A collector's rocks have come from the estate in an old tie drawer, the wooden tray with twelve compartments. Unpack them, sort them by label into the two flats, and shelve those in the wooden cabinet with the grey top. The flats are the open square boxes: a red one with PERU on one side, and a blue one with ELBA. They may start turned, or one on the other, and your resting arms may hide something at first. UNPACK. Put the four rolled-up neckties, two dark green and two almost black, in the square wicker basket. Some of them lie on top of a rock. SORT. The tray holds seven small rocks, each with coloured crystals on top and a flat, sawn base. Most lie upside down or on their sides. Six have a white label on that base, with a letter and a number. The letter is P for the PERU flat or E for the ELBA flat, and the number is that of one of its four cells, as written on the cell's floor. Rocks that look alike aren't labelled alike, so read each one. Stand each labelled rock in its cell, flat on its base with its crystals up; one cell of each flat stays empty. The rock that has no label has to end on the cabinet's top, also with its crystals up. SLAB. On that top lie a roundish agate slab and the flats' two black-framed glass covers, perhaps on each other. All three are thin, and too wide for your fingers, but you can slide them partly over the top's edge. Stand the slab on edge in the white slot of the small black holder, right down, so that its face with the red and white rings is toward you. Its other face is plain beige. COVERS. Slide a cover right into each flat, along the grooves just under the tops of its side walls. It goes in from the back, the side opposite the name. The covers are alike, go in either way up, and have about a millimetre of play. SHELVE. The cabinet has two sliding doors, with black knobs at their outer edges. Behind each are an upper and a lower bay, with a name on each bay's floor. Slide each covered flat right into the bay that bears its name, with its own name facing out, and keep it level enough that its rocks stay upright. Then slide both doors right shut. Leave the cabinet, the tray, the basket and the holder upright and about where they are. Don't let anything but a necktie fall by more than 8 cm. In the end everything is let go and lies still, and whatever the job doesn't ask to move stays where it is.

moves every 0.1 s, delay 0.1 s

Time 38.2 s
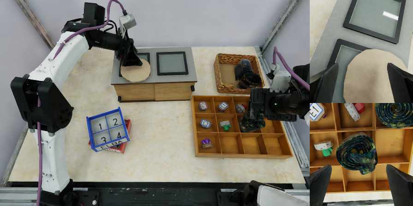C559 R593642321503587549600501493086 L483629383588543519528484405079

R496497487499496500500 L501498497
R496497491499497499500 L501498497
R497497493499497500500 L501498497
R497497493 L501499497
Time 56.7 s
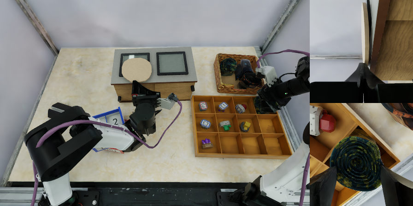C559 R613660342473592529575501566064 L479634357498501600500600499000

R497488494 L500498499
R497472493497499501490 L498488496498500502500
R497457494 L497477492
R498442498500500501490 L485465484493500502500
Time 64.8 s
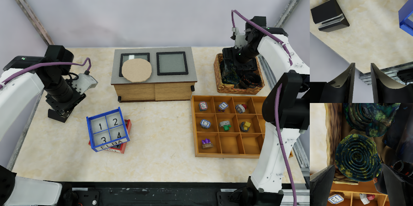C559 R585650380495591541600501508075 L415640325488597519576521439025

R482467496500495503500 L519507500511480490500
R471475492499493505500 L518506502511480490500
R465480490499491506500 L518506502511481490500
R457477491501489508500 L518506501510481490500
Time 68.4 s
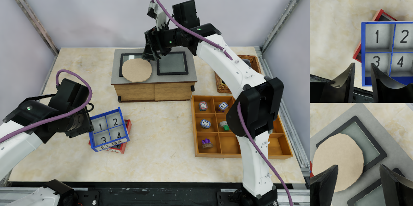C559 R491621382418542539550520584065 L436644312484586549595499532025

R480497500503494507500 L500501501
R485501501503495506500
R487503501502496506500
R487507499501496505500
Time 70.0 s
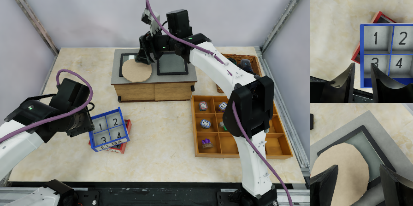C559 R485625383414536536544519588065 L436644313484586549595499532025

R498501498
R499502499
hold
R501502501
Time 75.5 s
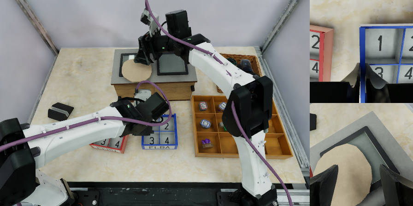C559 R484625382413535535543520588065 L485663319502586550600498499007

L505509499502498499494
L502508497
L502507497
L501508496
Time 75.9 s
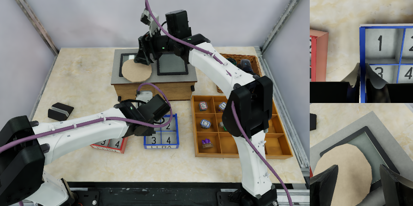C559 R484625382413535535543520588065 L486667319502586551600498499007

L501506496
L500506496
L500506496501499501494
L500504496
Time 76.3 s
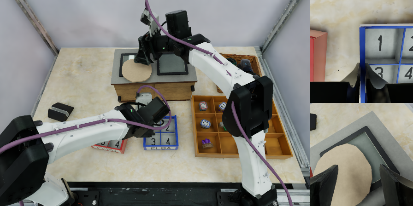C559 R484625382413535535543520588065 L485669319502586551600498499007

L501502496
L501499496
L500499496
L500499496
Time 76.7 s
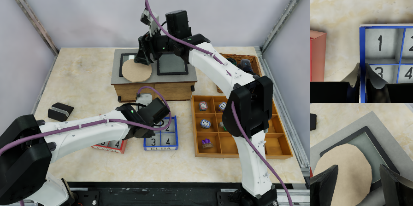C559 R484625382413535535543520588065 L486669319502586551600498499007

L500499496501499501518
L500499496501499501518
L500499497500499500516
L498499498
L496499499
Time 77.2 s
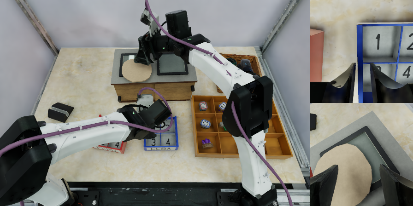C559 R484625382413535535543520588065 L487669318502586552600498500023

L496499499
L496499499
L497499499
L498499499
L498499499
L499499500
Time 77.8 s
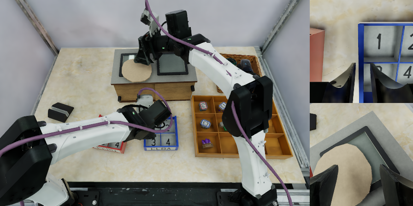C559 R484625382413535535543520588065 L486670318501586551600498500023

L499498500
hold
hold
hold
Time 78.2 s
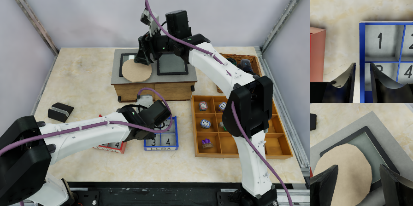C559 R484625382413535535543520588065 L486669317501586551600498500023

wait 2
L499495499500500501500
L498490498499500502500
L499478500500499500500
L502466504502499497500
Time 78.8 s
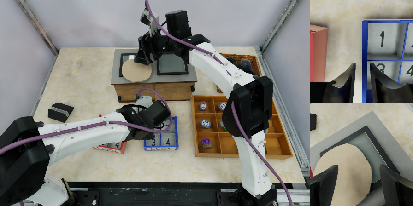C559 R484625382413535535543520588065 L484669316499587549600501500023

L505462510506496491500
L506464513509494487500
L503473515511490483522
L499482517512488481522
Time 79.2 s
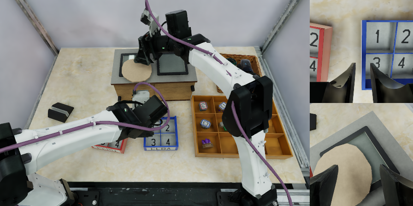C559 R484625382413535535543520588065 L485658317506583555600491502029

L497489519512486479516
L500489522514485478500
L504485525515485476500
L506483526516485475500
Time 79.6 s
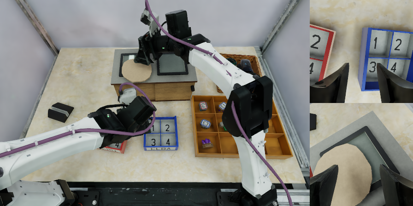C559 R484625382413535535543520588065 L482657320512576563596475512045

L505482527516485474500
L505481527517485474500
L505480527517485473500
L505478527517485473500
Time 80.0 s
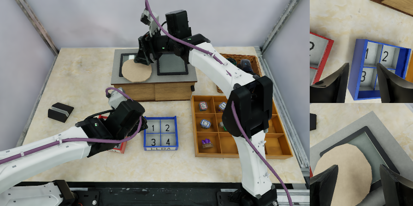C559 R484625382413535535543520588065 L481655324518565574587455519045

L504476527518485473500
L503475528518485473500
L503474527518485472500
L502473527518485472500
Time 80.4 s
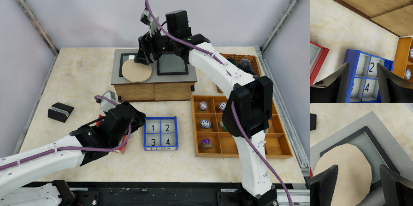C559 R484625382413535535543520588065 L481652328519552583573436523045

L501472527518485472500
L501470526519485472500
L500470526519485471500
L499472525518485472500
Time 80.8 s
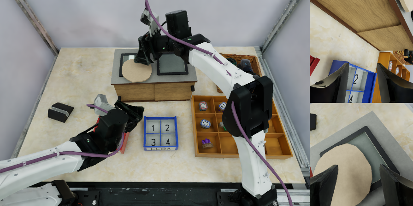C559 R484625382413535535543520588065 L481648333517536592555419521045

L498474524518486472500
L496473523518486472500
R500499500 L495472522519486472500
R500499501 L494470521519485471500
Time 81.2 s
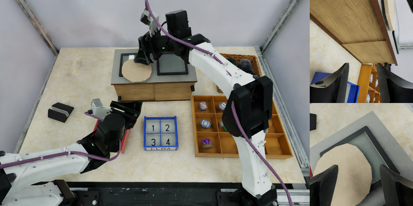C559 R484625382413535535543520588065 L480645338511521597535408516045

R499501501 L494469521519486471500
R498503501501501501500 L493470520519486472500
R498508501 L494472521517489475500
R497513501 L495475524514492479500
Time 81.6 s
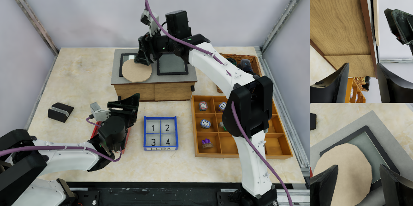C559 R484628382413536534544521588065 L479642344501508600514401507045

R497509501501502502500 L497478527511495484500
R496502502503501503500 L500479531509498488500
R497503500 L504482530508500491500
R498505497499501500500 L505486527506502493500
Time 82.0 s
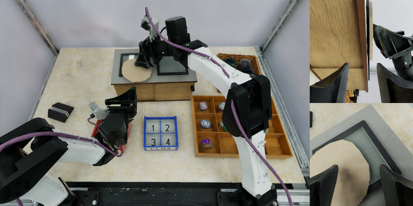C559 R484631383413534536544519588065 L476639351493502600505400503045

R499504496 L507489521505503495500
R499504495497501499500 L508490517504504495500
R499504494497501499500 L509490512504504496500
R498504493497501499500 L510491509504504496500
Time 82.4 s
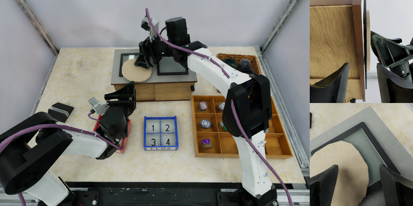C559 R484631383413534536544518588065 L475639355492501600503400501045

R497504490497501500500 L510492508504504496500
R496504487497501500500 L510492507504504496500
R495504484496501500500 L509491507504504496500
R494503482495500499500 L509490507504504496500
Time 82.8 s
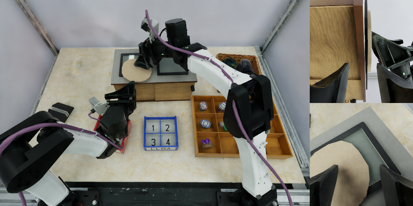C559 R484631382414533538545516588065 L476639356493501600503400501045

R493503482495500499500 L508491506504504496500
R493503482495500500500 L505494504502503498500
R494503484495500500500 L503497501
R494503484495500500500
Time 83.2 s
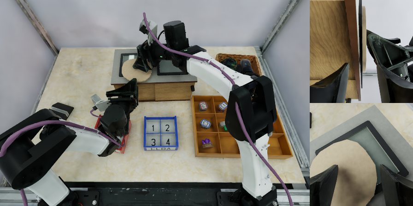C559 R482631379414534538545516588065 L478637357496499600500400499045

R494503485495500500500
R495503485495499500500
R495504484494499500500
R494504483494498500500
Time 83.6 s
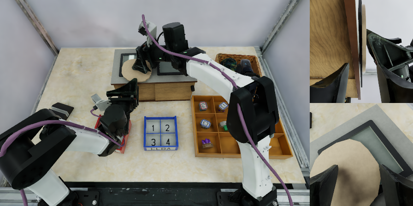C559 R482631378414533539546515587065 L478637357497499600500400499045

R494504484494498500500
R494504485493498500500
R494503485493498500500
R495504486493498500500
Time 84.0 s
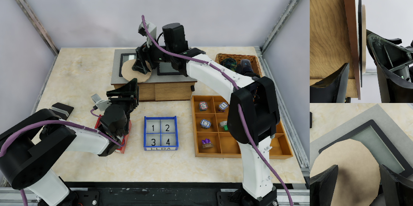C559 R482631378414534539546515587065 L478637357497499600500400499045

R495504486493498500500
R494504486493498500500
R495504486494498500500
R496504488495498500500
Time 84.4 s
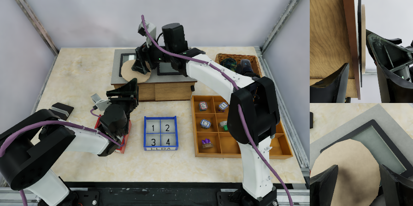C559 R481631377414534538546517587065 L478637357497499600500400499045

R498504491496499500500
R500504496497499500500
R501504498
R501504499
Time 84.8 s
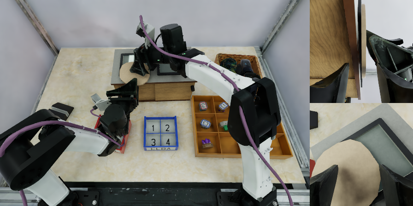C559 R480631375414535537545519587065 L478637357497499600501400499045

R501504499
R501504499
R501504500
R502504500
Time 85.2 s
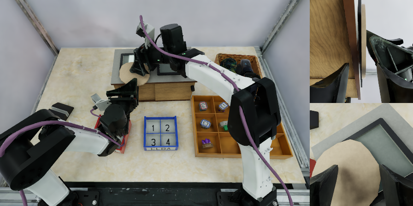C559 R480631374414534537545520587065 L478637357497499600501400499045

R502504501
R502504501
R502503501
R502503501
R502503501
R502503502 L500500500500500500460
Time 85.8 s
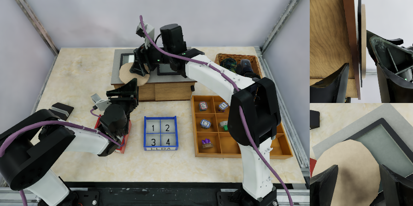C559 R480631374413534536544520587065 L478637357497499600501400499045

R501503501 L500500500500500500460
R501503501 L500500500500500500467
R501503501 L500502500500500500494
R501503502 L500501500500500500495
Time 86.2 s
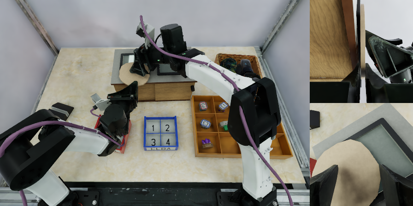C559 R480631374413534536544520588065 L478636357497499600500400499006

R501503501 L500501500500500500495
R501502502
R501502501
R501502501
R501503501
R502501501499500499500
R504500502
R509489503498500498500
R513477503497500498500
R522466501499498497487 L500502500
R527457500502497498487 L499502500
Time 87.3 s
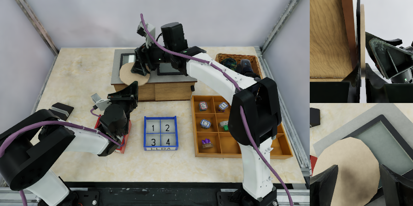C559 R483630373415540534545524586062 L478636357497499600500400499006

R524451501507496500490 L499503500
R527447494510492499500 L498501500499499501495
R533443491513490497500 L498499500
R540440489515489495500 L498498500498499502495
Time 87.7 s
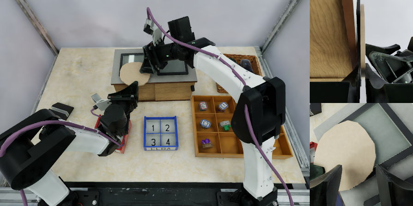C559 R492630370416548526543529586052 L478636357498498600500400498006

R543441489518487495500 L498493498498499502495
R543443487520486496500 L498487497497499502495
R542448485521484496500 L498482495498499502495
R529451491520487498500 L498483496
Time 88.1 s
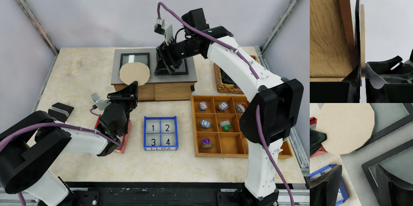C559 R506627364419557518537526589052 L478636356497501600502400501006

R528459493520487498500 L494476493498498501495
R528465494520486498500 L491469490497498501495
R534470492520485497500 L487461486496498501495
R528468497520488499500 L489466489498498499495
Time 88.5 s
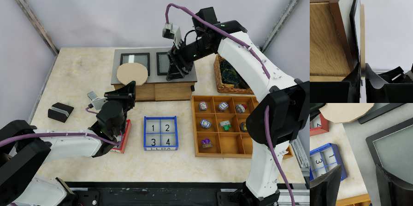C559 R515627359422562510530523593052 L475631354496506600506400506006

R527474497520488499500 L486472490494498501495
R526482495519487498500 L482480490489497504495
R530491493518486497500 L476480488486497506495
R524487499518489499500 L479478491490497504495
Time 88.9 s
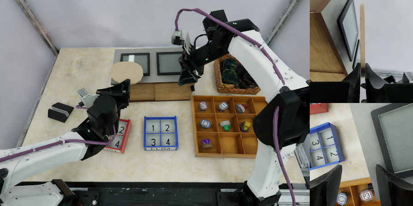C559 R525630354426567504522519596052 L470625351494514599511402514006

R524490501518489498500 L477480490488497505495
R524492502519489498500 L476487489484498507495
R525496502518489497500 L474489488483498507495
R529505501515491495500 L467483485481497508495
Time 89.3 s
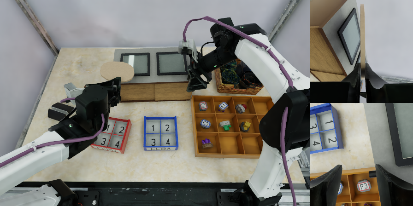C559 R532633350427568500512513598052 L461619348488527596518406529006

R532514501513492493500 L464483483479497509495
R532519503514491492500 L460487482475497511495
R531515506517490493500 L457491481473497512495
R530513509519489494500 L457497481472497513495
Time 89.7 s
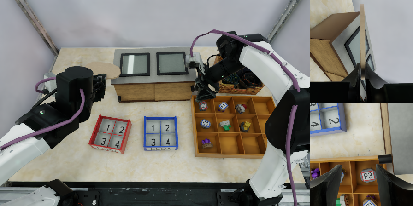C559 R541646344432573492507518598052 L449612346479544587523415548006

R530513511520489494500 L459503481471498514495
R522503517521491496500 L472509484477500512495
R517499521521492496500 L471511484476501512495
R513494524521493497500 L468509486476501513495
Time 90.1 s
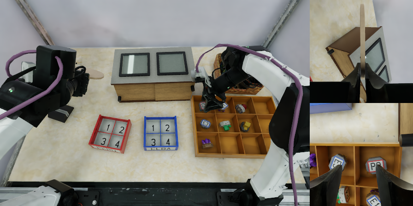C559 R547653340436576488502517598052 L439614343472559576529430565006

R509490524520495498500 L461505490475499514495
R507487525519496499500 L457504492474499515495
R505483527519497500500 L458510491473499515495
R503481528518498500500 L457513491472499515495
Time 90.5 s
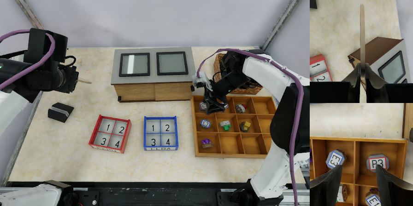C559 R549655339437577487499515599052 L427616344461570559533451580006

R503481527518498500500 L457517493472499515495
R503481527517499500500 L456518494472499515495
R503482525516499500500 L467511493479500512495
R502486520512499501500 L466511494480500513495
